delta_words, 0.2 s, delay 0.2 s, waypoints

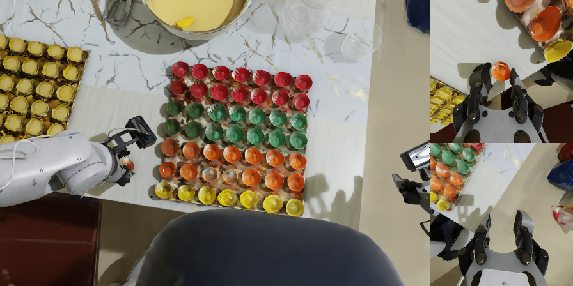R 402 828 104, -21 81 56, 90 -7 43, 52. L -215 941 130, 13 99 10, 60 0 -80, 37. Camera 980, 0 98 20, 100 0 0

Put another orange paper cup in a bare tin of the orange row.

R right 0 tipaway 0 open 1 L right 29 up 36 near 2 tipaway 0 close 1
